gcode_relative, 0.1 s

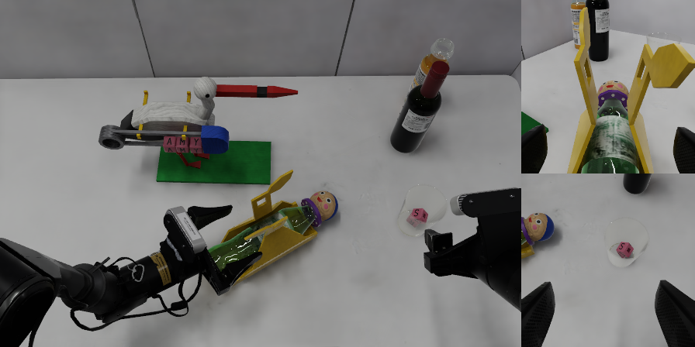R 235 -279 247, 63 9 -77, 15 -99 1, 69. L 281 23 123, 51 -82 -26, -85 -53 0, 87. Camera -1 -13 879, 46 0 -89, 0 -100 0

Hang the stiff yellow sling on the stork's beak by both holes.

T1 G91 G1 X0.0 Y0.0 Z0.4 A0.0 B0.0 C0.0 S69.7
T2 G91 G1 X-0.1 Y-0.4 Z-0.2 A0.1 B-0.2 C0.0 S88.0
